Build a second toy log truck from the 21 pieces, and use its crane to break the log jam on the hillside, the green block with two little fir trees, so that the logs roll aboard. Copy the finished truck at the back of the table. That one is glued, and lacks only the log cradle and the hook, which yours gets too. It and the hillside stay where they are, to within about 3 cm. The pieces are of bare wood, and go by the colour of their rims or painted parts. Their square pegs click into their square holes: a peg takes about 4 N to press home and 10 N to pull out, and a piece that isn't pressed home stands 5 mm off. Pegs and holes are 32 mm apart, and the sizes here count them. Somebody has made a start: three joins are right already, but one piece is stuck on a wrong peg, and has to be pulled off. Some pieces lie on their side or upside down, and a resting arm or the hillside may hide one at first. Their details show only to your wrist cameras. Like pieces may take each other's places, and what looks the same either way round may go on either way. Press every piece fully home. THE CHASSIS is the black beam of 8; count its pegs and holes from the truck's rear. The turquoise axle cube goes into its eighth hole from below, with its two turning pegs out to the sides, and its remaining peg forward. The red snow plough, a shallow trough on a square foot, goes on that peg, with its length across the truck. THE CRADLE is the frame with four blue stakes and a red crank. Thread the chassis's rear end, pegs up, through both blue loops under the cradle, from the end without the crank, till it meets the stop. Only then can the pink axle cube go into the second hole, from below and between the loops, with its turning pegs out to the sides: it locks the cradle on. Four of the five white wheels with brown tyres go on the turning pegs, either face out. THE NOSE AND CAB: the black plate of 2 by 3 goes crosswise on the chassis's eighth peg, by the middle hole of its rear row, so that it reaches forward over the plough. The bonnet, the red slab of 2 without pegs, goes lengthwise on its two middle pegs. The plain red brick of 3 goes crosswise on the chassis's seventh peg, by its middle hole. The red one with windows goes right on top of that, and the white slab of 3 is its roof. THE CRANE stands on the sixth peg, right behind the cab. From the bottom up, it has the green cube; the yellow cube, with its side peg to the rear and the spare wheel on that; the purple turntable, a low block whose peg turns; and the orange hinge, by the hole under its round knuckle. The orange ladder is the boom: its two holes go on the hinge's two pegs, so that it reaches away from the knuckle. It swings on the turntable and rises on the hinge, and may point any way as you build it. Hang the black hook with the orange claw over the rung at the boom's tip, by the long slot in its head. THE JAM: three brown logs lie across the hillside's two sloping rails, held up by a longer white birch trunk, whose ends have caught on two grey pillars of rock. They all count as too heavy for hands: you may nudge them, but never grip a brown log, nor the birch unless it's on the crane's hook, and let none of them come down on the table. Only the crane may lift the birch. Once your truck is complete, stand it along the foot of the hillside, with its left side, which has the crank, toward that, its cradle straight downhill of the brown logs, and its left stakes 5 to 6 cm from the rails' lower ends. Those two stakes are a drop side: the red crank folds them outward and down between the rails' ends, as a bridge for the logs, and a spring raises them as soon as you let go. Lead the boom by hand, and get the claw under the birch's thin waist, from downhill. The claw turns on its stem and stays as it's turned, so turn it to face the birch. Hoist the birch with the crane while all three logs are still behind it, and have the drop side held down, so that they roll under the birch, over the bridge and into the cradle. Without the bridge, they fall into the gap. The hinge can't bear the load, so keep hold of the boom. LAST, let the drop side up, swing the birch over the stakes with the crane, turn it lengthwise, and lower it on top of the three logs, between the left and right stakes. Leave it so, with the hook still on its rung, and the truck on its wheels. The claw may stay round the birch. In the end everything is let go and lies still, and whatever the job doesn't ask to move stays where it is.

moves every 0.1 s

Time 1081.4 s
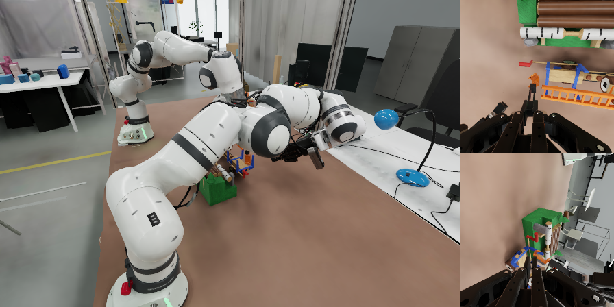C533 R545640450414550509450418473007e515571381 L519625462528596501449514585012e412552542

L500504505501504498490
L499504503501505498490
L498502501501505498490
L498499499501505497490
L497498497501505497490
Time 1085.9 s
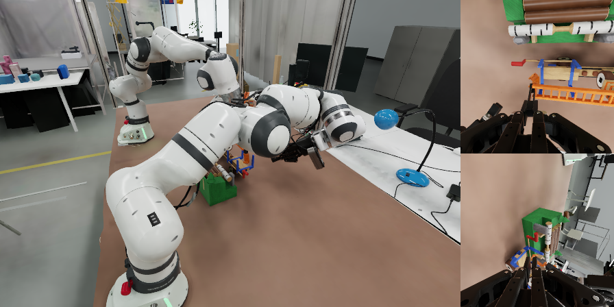C533 R545640450414550509450418473007e515571381 L518627466530595501454514588012e409546545

L495500505
L495500504
L496500503
L496500502
L497500501
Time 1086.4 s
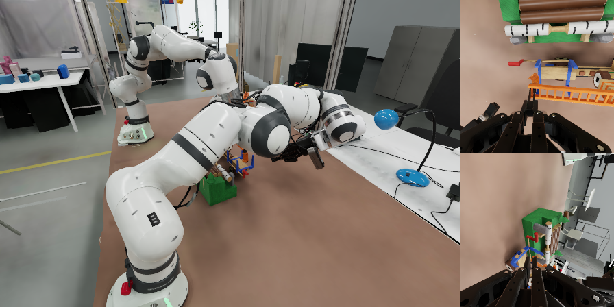C533 R545640450414550509450418473007e515571381 L517627467530595501454514588012e408545546

L498500500
hold
hold
hold
hold
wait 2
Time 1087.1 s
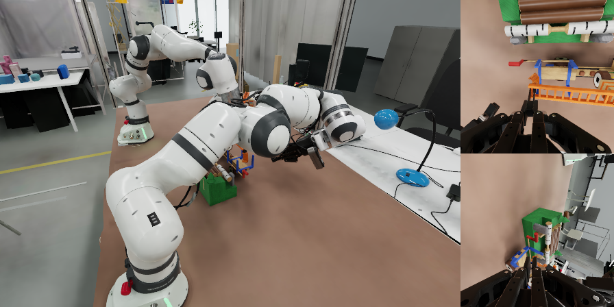C533 R545640450414550509450418473007e515571381 L517627468530595501454514588012e408544547

hold
hold
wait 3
L500502499
L500503499501500500490
L500506499502500500490
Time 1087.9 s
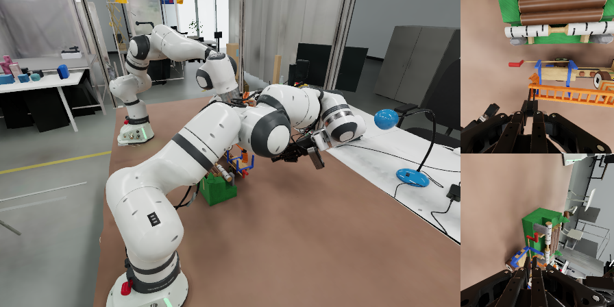C533 R545640450414550509450418473007e515571381 L516627467530595500454514588012e408544547

L500508499502500501490
L501512498503500501490
L501514497504500502490
L501513497503500502490
L502513495503500502490
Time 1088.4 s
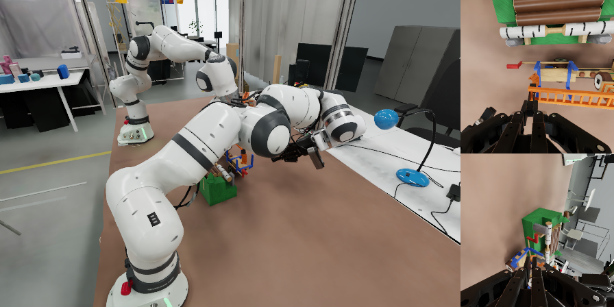C533 R545640450414550509450418473007e515571381 L515630468529596502455512588012e408545547

L504512494503500502490
L505511494503500501490
L505510494503500501490
L506510493503500501490
L506508493503500501490
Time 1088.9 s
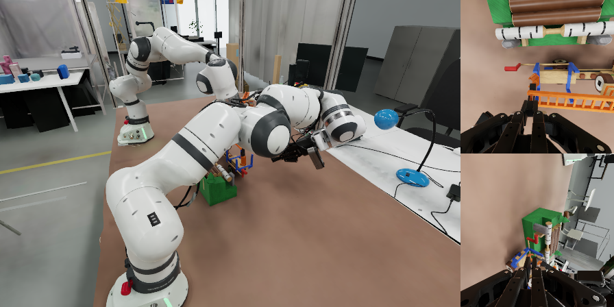C533 R545640450414550509450418473007e515571381 L515632468528596504455509589012e409546546

L506507493503499501490
L506505493
L506504494
L507503494
L507503495
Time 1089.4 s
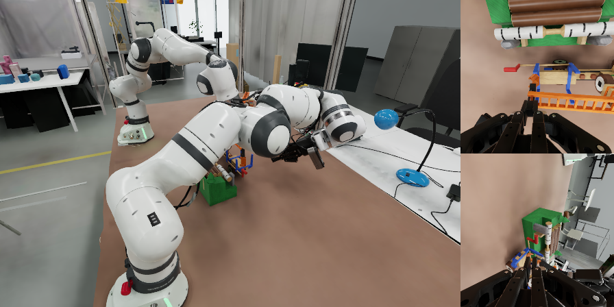C533 R545640450414550509450418473007e515571381 L515633468527596505455508589012e409547545

L506503495
L506503495
L506503495
L506503495
L506504495
L506504495
L506502494
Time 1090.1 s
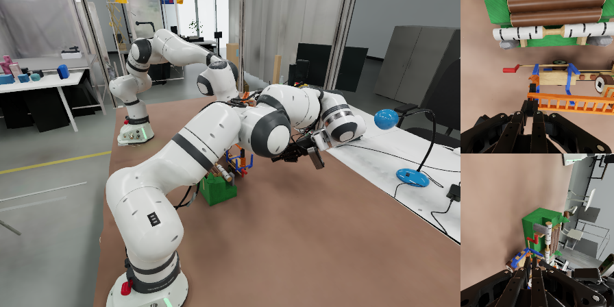C533 R545640450414550509450418473007e515571381 L515634467526596506455507589012e410548544

L507500495
L506498495
L506497496
L506497496
L503499498500500499514
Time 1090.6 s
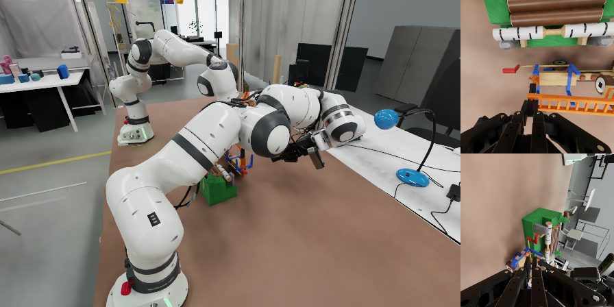C533 R545640450414550509450418473007e515571381 L515635467526596506455507589012e410549544

L500500500500500499507
L500500500500500499507
hold
L500495499
L499490499
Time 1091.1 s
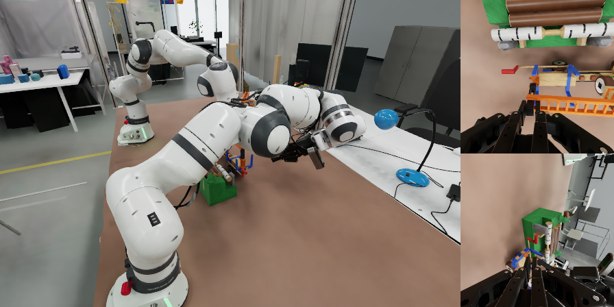C533 R545640450414550509450418473007e515571381 L515635468526596506455506589019e410548544

L498483498
L496477498
L493470498
L489465499
L488464499
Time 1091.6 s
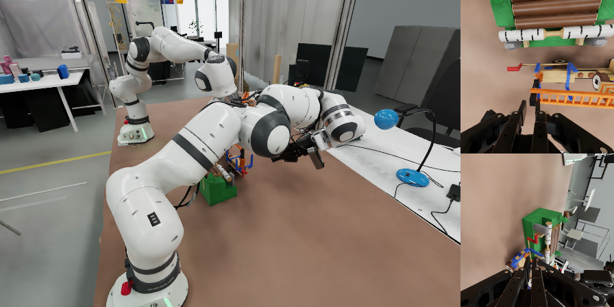C533 R545640450414550509450418473007e515571381 L514628467528596506455508589019e408546545

L488466499
L490476499
L493486499
L496494499
L497498499
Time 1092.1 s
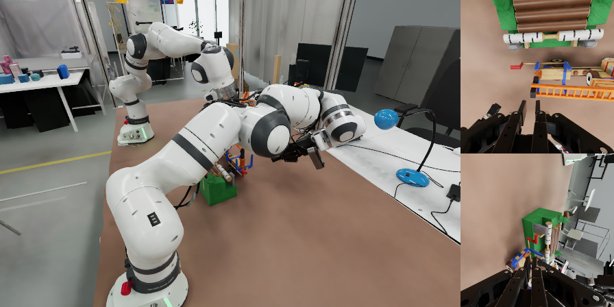C533 R545640450414550509450418473007e515571381 L512621467529596506455507589019e406543546

L497498499
L497498499
L497498499
L497498499
L497498499
L497498499
L497498499
L498498498
L498497498
L498497497
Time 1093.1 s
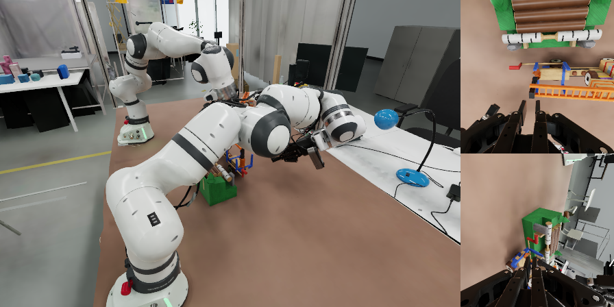C533 R545640450414550509450418473007e515571381 L511621467528596507455507589019e406543546

R493504501499498500500 L498498500498496502539
R486508502498496499500 L497499502497492503539
R474515504496493498500 L496500505494485503536
R464520507495490496500 L496500509492480504526
R467518507495491495500 L498500509493483503516
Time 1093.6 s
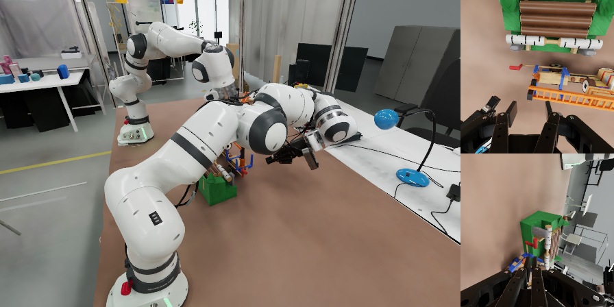C533 R539644450413550502451417473007e512570383 L510621468525597506445509583055e406543546

R465519508495490495500 L497500512493481504507
R464519506495490495500 L495501514492479504500
R473516503496492495500 L494501512493482503500
R476515503497494495500 L494502514493480504500
R480514502497494496500 L493502515491478504500
